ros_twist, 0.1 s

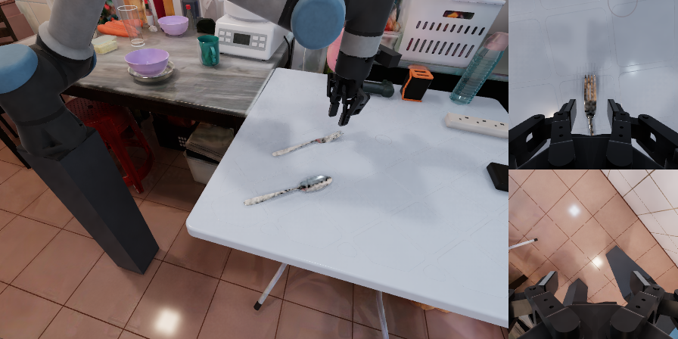R 324 -247 302, 0 -1 -100, -68 -74 1, 85. L 737 456 84, 0 -2 -100, 59 -81 2, 38. Camera 677 -130 439, -18 67 -72, 96 28 2

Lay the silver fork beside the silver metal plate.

right_twist: {linear: {x: 0.000, y: 0.000, z: 0.000}, angular: {x: 0.00, y: 0.00, z: 0.00}}
right_gripper: {position: 0.085}
left_twist: {linear: {x: -0.003, y: -0.002, z: -0.118}, angular: {x: 0.00, y: 0.00, z: 0.00}}
left_gripper: {position: 0.038}
